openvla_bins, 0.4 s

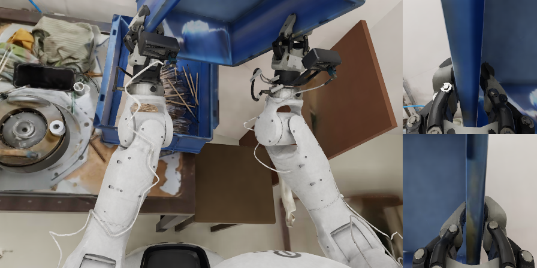R 204 -252 627, 8 -98 -20, 89 -1 45, 13. L -110 -253 605, 4 -100 -5, 87 1 50, 19. Camera 850, 24 -38 -89

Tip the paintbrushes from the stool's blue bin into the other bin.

169 135 132 106 141 127 0 169 136 148 106 141 126 0
